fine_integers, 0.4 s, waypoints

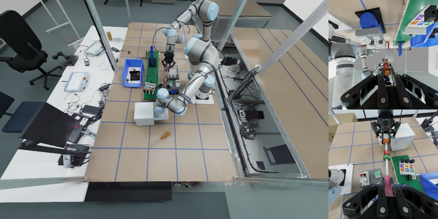R 397 284 265, 7 50 -87, 99 -14 0, 21. L 419 446 273, -14 -98 -13, 99 -14 0, 24. Camera 461 1142 1032, -4 -49 -87, -100 0 5
39665,28382,26513,-20713,-18010,-5587,2054,41888,44635,27339,14127,12222,-12434,2379

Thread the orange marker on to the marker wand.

39618,28384,26530,-20714,-18007,-5589,25,41793,44065,27745,14246,12364,-12340,5
